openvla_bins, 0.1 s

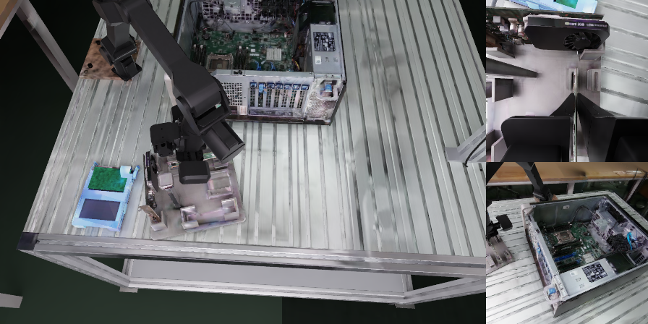R -138 -6 771, -33 49 81, -21 -87 44, 2. Camera 749, 0 -46 -89

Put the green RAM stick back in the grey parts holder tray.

128 128 129 128 128 128 0
